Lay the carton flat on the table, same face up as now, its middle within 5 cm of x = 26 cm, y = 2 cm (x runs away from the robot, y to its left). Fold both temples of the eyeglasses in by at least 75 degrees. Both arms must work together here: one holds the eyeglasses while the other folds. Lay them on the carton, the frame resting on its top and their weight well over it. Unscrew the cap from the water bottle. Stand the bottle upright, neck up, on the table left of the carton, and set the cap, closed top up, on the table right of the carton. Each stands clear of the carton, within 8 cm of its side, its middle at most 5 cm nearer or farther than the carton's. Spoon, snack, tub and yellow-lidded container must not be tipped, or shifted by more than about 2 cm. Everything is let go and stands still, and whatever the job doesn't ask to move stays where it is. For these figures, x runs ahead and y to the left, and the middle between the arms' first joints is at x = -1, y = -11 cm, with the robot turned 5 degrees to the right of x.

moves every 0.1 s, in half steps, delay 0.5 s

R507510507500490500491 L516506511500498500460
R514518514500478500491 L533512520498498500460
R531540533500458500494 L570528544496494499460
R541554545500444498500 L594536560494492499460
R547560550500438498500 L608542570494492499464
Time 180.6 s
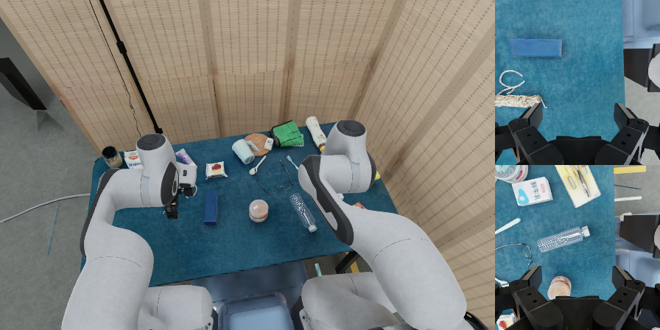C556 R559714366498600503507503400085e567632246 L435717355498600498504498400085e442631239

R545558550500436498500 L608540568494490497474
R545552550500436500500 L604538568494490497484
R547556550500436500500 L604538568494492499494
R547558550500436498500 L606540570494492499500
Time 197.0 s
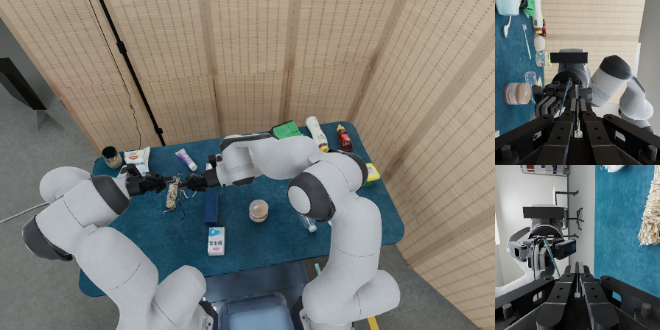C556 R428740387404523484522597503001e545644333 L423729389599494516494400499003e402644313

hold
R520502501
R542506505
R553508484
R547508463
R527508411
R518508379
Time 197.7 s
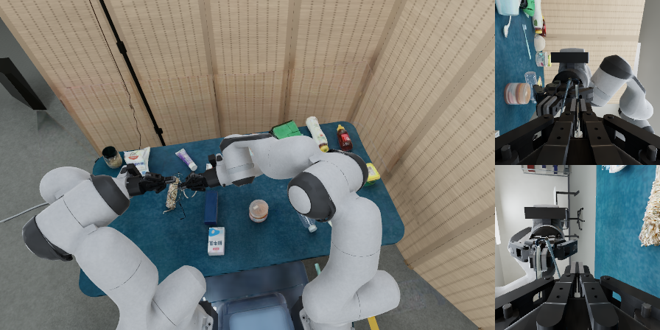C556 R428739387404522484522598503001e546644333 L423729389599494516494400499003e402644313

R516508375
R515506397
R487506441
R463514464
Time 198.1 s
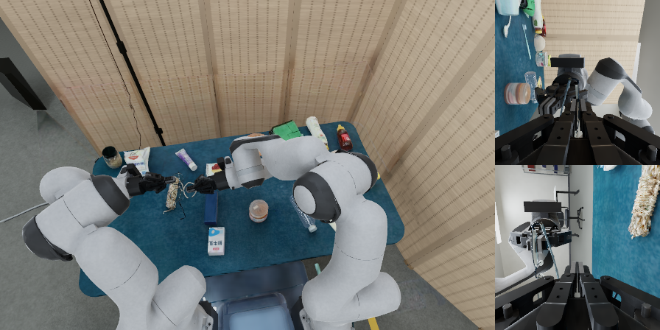C556 R437741380404522484522598503001e549640328 L423729389599494516494400499003e402644313

R455518503
R465518531
R484510562
R493508570
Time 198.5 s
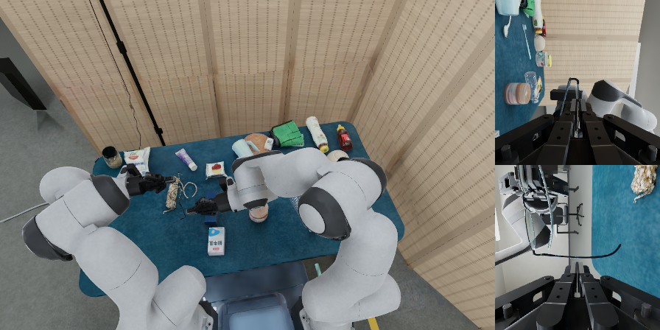C556 R439743358404522484522598503001e548635320 L423729389599494516494400499003e402644313

R493492566
R493478558
R494472539
R495476528
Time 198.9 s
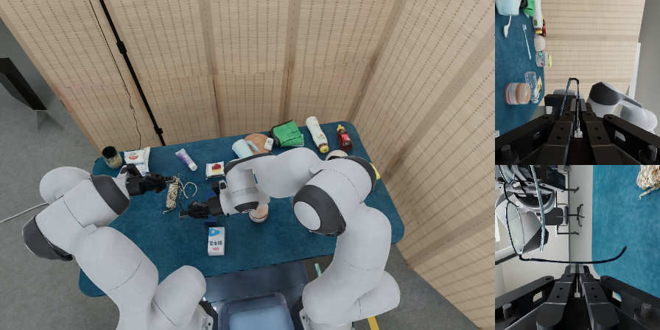C556 R432745363404522485521598504001e546638324 L423729389599494516494400499003e402644313

R498492510
hold
hold
hold
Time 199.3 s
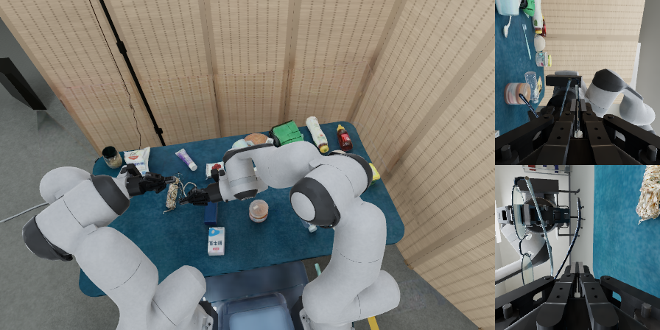C556 R430741375404522484521598504001e546640328 L423729389599494516494400499003e402644313

R524502502
R544502505
R592502509501500492540
R620504510502498486540
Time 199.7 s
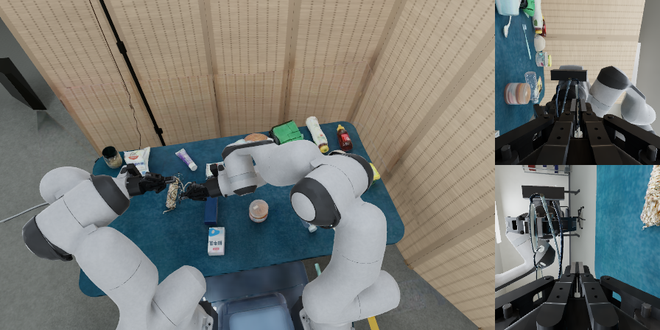C556 R430740377404522484521598504001e546640328 L423729389599494516494400499003e402644313

R636504496505494466540 L509508493499502508497
R630506485506488450540 L521514485497502516497
R623508478508488437540 L546530465496504536497
R621508477508488437537 L563542450494504548497
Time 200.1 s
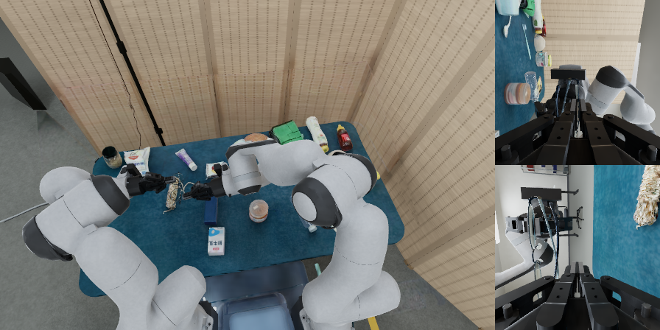C556 R436741378404523484523597504003e548638326 L423729389599494516494400499003e402644313

R629516477509488435528 L575552437495504558497
R631516479509488435519 L577552436494504560497
R631512481510490437509 L577556436492504562497
R633512479510490437500 L579554438492504560497
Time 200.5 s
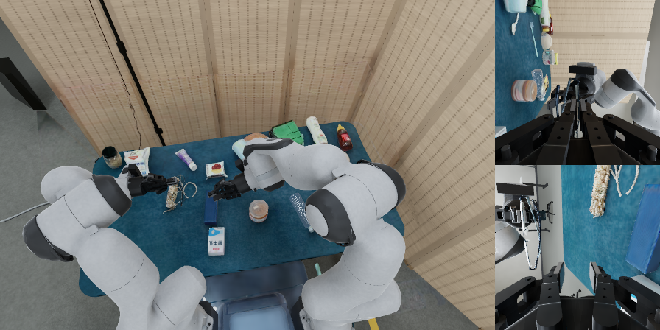C556 R466743377418554481553584511042e554630310 L427732386599507514507400501003e408639309

R637518482511490443500 L577556438492504560497
R634520483513490447500 L575556437492504562497
R634524485515492458500 L566554446493504554497
R635526490518492464500 L556556454495504546497
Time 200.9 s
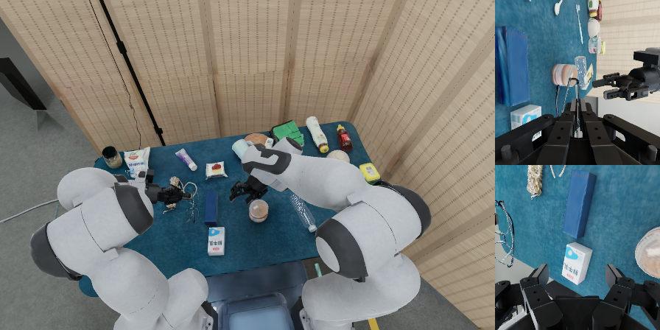C556 R493746373453586481583550523070e556625293 L442743373587548509548412505003e427628294

R631532493519492481500 L531564475498502526497
R631536495520494491500 L516566490500500514497
R626544498522494502500 L502556500
R622550500522492504500 L501544504
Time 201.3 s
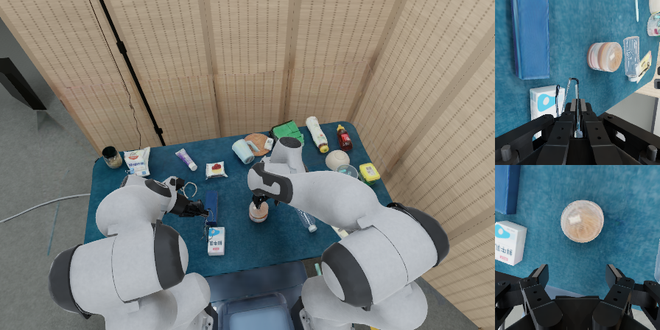C556 R521750370489599487594514532069e557624282 L457755360559581503580441506003e444624279

R583562501519494507500 L505524507
R550570504517498507500 L503516505
R511556506511498506500 L502508502500500498514
R499538504508500503500 L502502502500500498513
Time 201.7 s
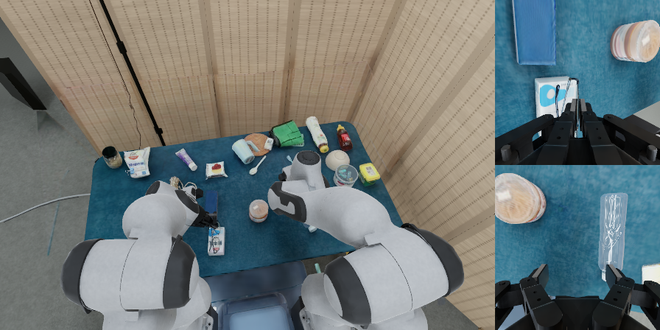C556 R547757369499600501593501537069e558624277 L461768356548588501588452506003e447624279

R495512503 L502500502500500498511
hold
hold
hold
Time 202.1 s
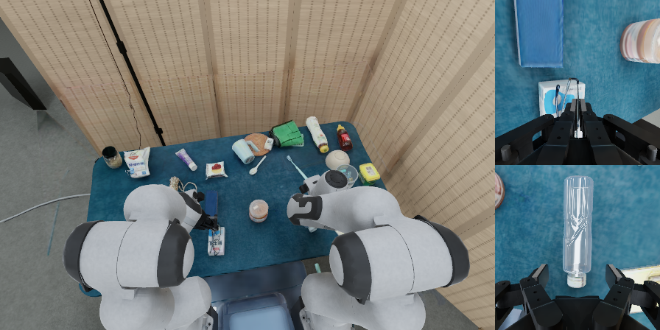C556 R560770369495599513592500540069e561623284 L462771356548588501588452506005e445624286

hold
hold
hold
hold
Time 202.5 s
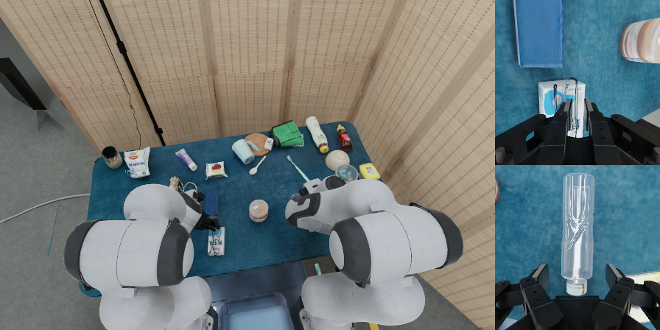C556 R559771369494599514592500540069e562624290 L462771356548588501587452506016e444624286

R498520502 L496490501
R495542503500504500500 L490482500
R497562508 L480464499
R496566512 L476456496
R496546512 L475456494
R494532509 L477460494
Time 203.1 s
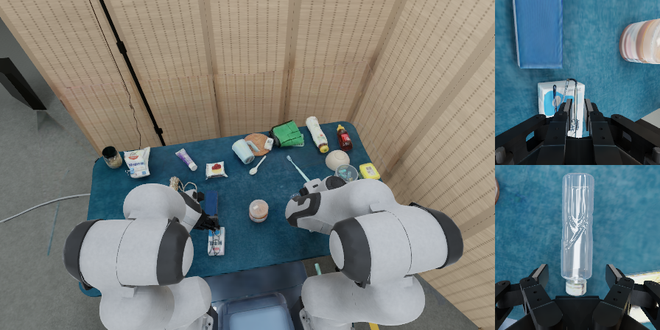C556 R559772369494599514592500540069e562624292 L462771357549587501587451506016e444624286

R499514504500502500460 L483474495
R502504500500502500460 L488482496
R500500500500500500460 L496494497
R500500498500500500460 L496498497
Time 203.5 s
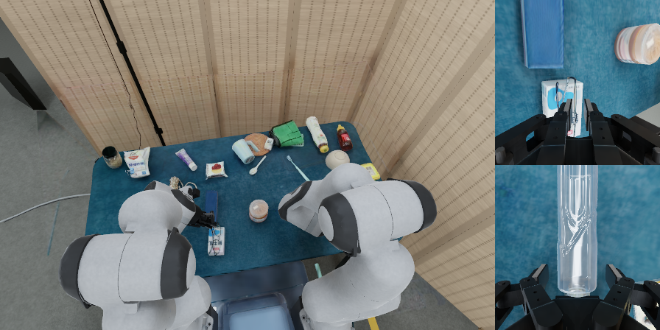C556 R558784371494599514592500538069e559628307 L458763357549587501587451505016e447624278

R500500498500500500460
R500500498500500500460
R500500498500500500460
hold
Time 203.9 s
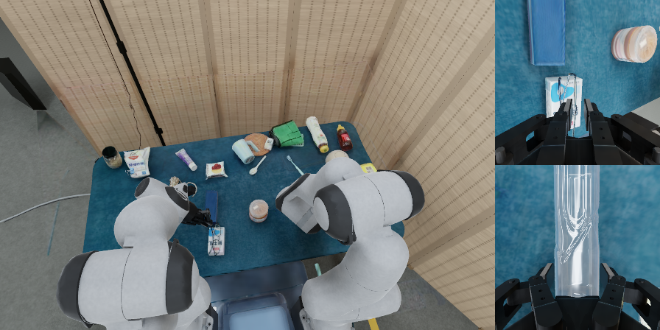C556 R558785371494599514593500538047e558629313 L455760357549587501587451505016e448624273

hold
hold
hold
hold
